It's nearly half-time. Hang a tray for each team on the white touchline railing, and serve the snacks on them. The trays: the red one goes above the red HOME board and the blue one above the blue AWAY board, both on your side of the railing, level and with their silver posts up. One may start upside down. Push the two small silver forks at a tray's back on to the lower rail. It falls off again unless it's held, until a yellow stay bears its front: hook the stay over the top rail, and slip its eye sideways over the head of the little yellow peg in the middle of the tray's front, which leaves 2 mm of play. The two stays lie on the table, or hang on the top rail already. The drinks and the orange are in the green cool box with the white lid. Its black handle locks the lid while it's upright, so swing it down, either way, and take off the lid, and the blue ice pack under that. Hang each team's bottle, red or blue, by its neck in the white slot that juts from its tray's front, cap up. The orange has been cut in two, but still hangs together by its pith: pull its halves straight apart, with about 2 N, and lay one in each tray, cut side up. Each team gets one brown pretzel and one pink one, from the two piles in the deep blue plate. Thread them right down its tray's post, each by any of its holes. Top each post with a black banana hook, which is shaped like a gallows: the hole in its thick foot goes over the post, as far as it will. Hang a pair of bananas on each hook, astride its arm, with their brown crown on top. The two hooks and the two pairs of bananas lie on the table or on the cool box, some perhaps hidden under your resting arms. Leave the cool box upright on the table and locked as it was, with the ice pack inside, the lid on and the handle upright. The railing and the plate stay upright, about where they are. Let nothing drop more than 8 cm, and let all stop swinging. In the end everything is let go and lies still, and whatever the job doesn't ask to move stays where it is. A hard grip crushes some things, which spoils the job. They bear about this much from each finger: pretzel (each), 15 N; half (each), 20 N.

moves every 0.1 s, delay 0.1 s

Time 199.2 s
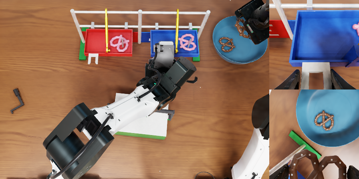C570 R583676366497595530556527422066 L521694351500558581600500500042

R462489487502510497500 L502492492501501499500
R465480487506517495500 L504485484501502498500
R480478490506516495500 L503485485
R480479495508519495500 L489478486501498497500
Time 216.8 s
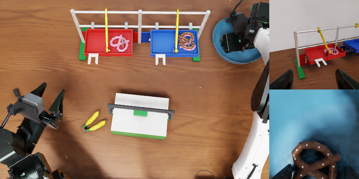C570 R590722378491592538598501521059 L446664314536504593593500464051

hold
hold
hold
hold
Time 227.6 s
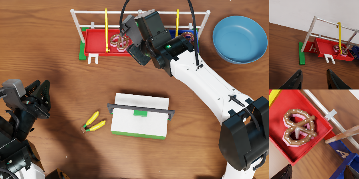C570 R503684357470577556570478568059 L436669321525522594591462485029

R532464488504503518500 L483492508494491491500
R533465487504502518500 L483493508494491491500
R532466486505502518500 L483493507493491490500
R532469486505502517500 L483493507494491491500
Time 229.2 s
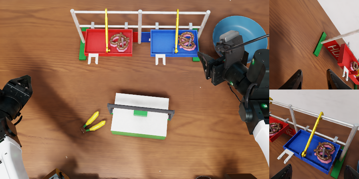C570 R553663338458537583590502544059 L418679325509553584560429538029

R526492469509503507500 L483497504494489492500
R525495467510503507500 L483497504494489492500
R523497467510503507500 L484497503494489492500
R520501465510503506500 L483498503494489492500
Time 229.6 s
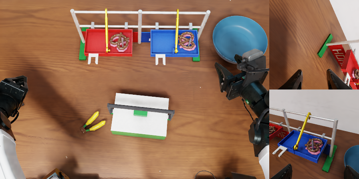C570 R563663330463527589593502538059 L415681326508560580549428549029

R518505464510503505500 L483498503494489493500
R516507465509502504500 L483499503494489493500
R508505466511499502500 L482500502492487492500
R501502466513495501500 L480502501490486490500
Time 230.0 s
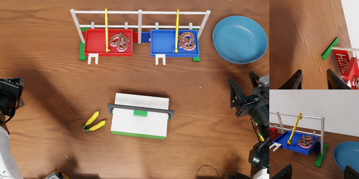C570 R571666320471515594595501530059 L411685325506567574537429560029

R495500476509494501500 L478503500489484489500
R492500486504493502500 L477504500489483490500
R492499494501495502500 L478505499489483490500
R495498496501497501500 L478506499489482490500
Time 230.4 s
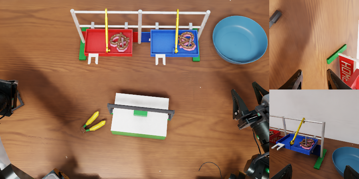C570 R571666313468505595595498532059 L407689324506576564518436575029

R497498497 L478506498489482490500
R498498497 L478506497488482491500
R499499498 L479507495488482491500
R500499499 L479508495487482492500
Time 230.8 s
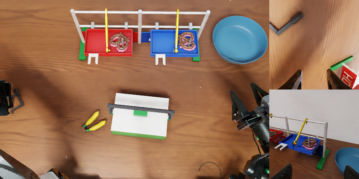C570 R571665312466505594594498534059 L402694322506585553497447585029

R500499499 L480509493486481492500
L481509492486480492500
L481510490485480492500
L481510489485480492500
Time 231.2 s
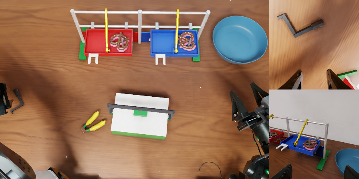C570 R570665312466504594594498534059 L399699318509592539476464590029

L482511489485480493500
L484509490486482495500
L486506493489485497500
L489505496492489499500
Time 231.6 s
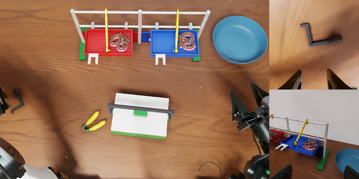C570 R570665312466504594594498534059 L395704314513596525458482589029

L491505499494492500500
L493505500495494500500
L494505500496495500500
L495505501496496500500
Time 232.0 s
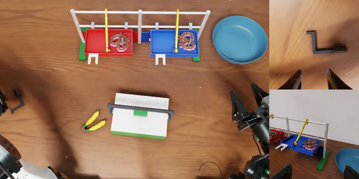C570 R570665312466504594594498534059 L394707313513597520452489587029

L496505501497496500500
L496504502497497501500
L496501502498498501500
L496499502
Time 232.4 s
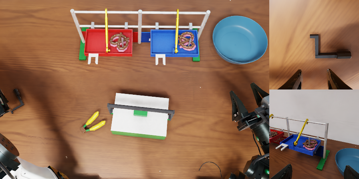C570 R570665312466504594594498534059 L394709313514598517449492586029

L496498502
L496498502
L496498502
L496498502
L497498502
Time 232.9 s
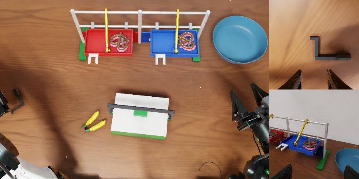C570 R570665312466504594594498534059 L393710313513598517448493585029

hold
hold
hold
hold
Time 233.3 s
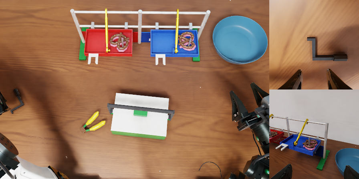C570 R570665312466504594594498534059 L392709313512598517448492585029

L501511501500499500500
L502520501
L505525499498499500500
L511528494496500498500
L512525495496500497500
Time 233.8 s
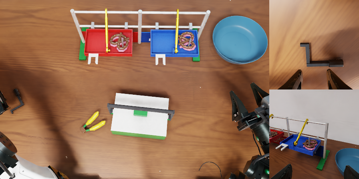C570 R570665312466504594594498534059 L391713315510598518447490584029

L510521495497500497500
L510519495498500498500
L510517495
L511517494497501498500
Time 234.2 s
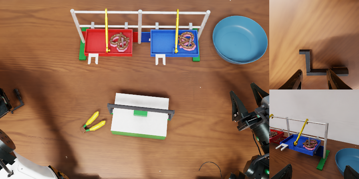C570 R570665312466504594594498534059 L391718315510598518446490584029

L511517494497501497500
L511517494497501497500
L510516494498501498500
L510513494
